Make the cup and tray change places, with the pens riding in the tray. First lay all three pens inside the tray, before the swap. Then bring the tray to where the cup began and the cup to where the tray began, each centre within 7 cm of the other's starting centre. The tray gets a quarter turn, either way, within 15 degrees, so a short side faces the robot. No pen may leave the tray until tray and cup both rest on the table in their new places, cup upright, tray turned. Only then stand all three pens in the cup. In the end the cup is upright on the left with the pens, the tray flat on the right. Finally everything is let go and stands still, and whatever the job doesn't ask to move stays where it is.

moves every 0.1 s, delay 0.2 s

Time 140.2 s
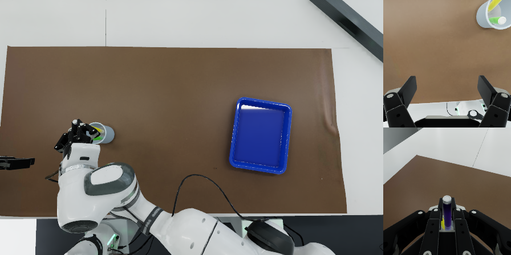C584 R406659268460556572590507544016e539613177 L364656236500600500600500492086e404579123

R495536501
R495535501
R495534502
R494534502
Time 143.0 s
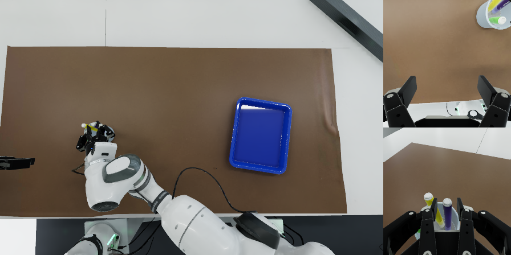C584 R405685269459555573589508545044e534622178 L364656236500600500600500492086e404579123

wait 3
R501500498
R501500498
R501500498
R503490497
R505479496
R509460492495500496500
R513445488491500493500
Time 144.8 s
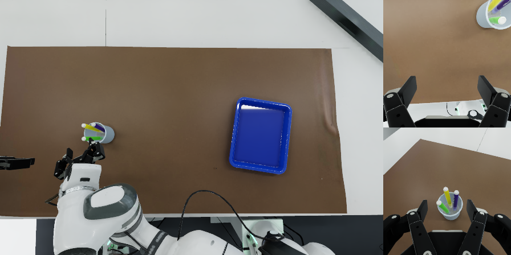C584 R409658248461565564589508546075e546601170 L364656236500600500600500492086e404579123

R518494473500503499508
R514495481
R511497490501503499500
R508499496
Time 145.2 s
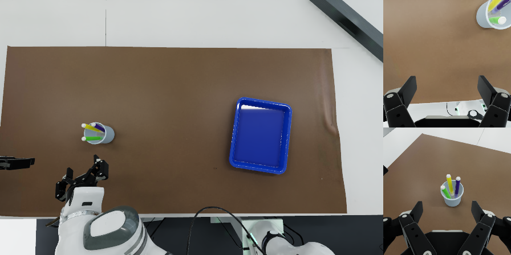C584 R414656235462567564589508545086e550594164 L364656236500600500600500492086e404579123

R506500499
R504499501
R504499501
R503498501
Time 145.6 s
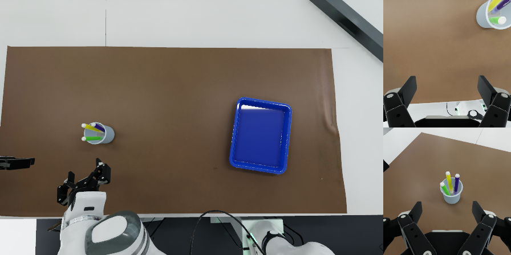C584 R415656233462567564589507545088e552593162 L364656236500600500600500492086e404579123

R502497501
R501497502
R501498502
R500499502
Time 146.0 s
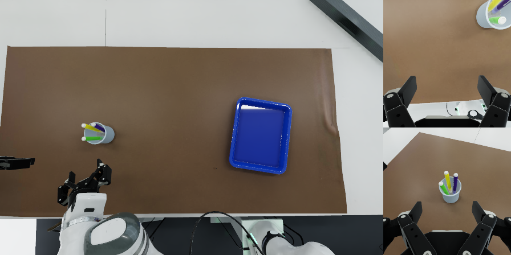C584 R416656233464567564590507543088e552593162 L364656236500600500600500492086e404579123

hold
hold
hold
hold
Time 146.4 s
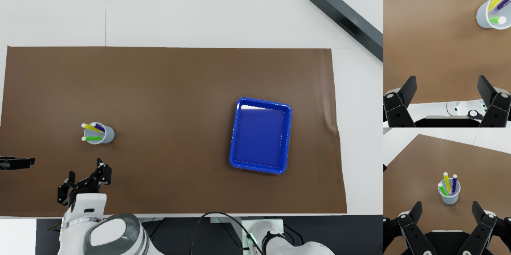C584 R416655234464567565590507543088e552592162 L364656236500600500600500492086e404579123

hold
hold
hold
hold
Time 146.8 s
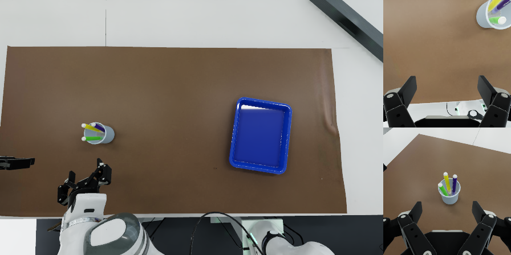C584 R416655234464567565590506543088e552592162 L364656236500600500600500492086e404579123

hold
hold
hold
hold
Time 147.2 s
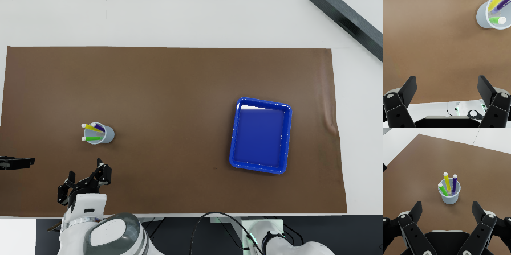C584 R416655234464567565590506543088e552592162 L364656236500600500600500492086e404579123

hold
hold
hold
hold
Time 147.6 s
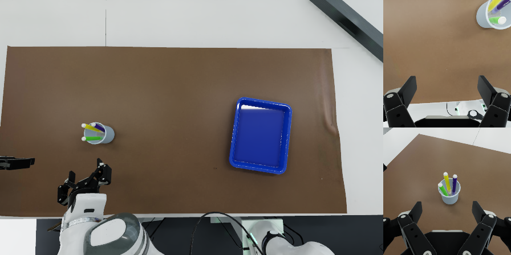C584 R416655234464567565590506543088e552592162 L364656236500600500600500492086e404579123

done
